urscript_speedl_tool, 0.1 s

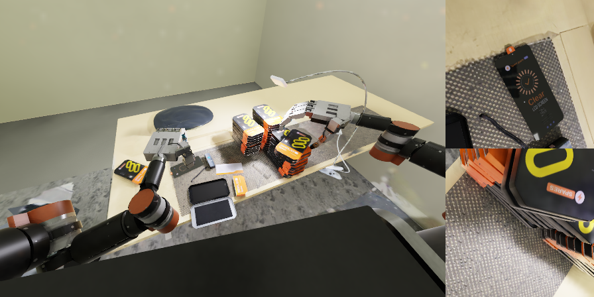R 360 460 487, -1 100 1, 43 2 -90, 120, tips -102 -40 148, -150 -183 138, -122 -201 135, -92 -217 133. L -166 497 404, -1 100 2, -54 -2 84, 112, tips -103 46 145, -138 176 141, -110 194 139, -78 205 138. Base. Head -11 49. Camera 648, 0 74 68, 100 0 0

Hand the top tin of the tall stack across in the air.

speedl(in_tool([0.000, 0.000, 0.000, 0.00, 0.00, 0.00]), a=5) # right
rq_move(53) # right
set_thumb([0.000, 0.000, 0.000]) # right
set_index([0.025, 0.034, 0.012]) # right
set_middle([0.025, 0.036, 0.012]) # right
set_ring([0.025, 0.040, 0.011]) # right
speedl(in_tool([0.000, 0.000, 0.000, 0.00, 0.00, 0.00]), a=5) # left
rq_move(50) # left
set_thumb([0.000, 0.000, 0.000]) # left
set_index([0.000, 0.000, 0.000]) # left
set_middle([0.000, 0.000, 0.000]) # left
set_ring([0.000, 0.000, 0.000]) # left
set_base([0.000, 0.000, 0.00])
set_head([0.00, 0.00])
